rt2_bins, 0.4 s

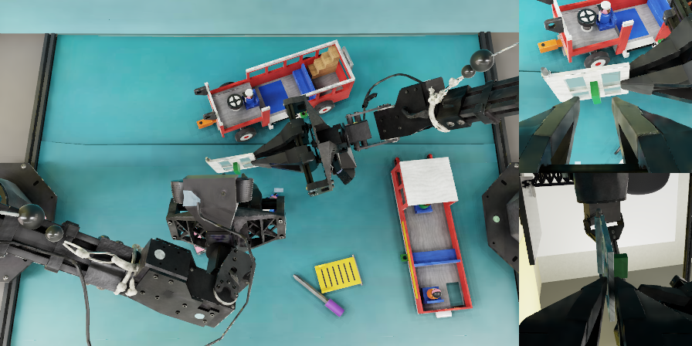R 79 16 130, -23 96 -17, -97 -23 2, 4. L 35 53 174, 84 -5 -54, -1 -100 9, 22. Camera -149 8 809, 29 1 -96, 0 -100 -1

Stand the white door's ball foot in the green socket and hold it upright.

0 128 128 128 128 129 128 255 126 127 121 116 119 137 166
